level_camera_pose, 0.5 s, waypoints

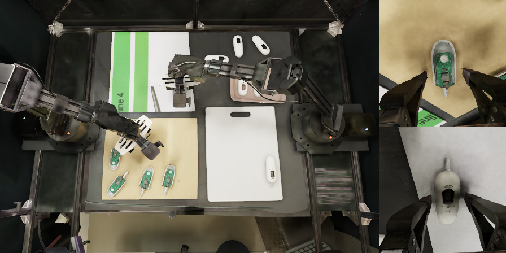R -38 965 376, 0 100 0, -100 0 -3, 51. L -196 965 172, 0 100 0, -64 0 -77, 56. Camera 986, 0 98 22, 100 0 0
R491741344500600500400500497051 L451741293500600500436500423056

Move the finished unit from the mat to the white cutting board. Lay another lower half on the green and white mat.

R491742344500600499400500497031 L451741293500600500436500423031
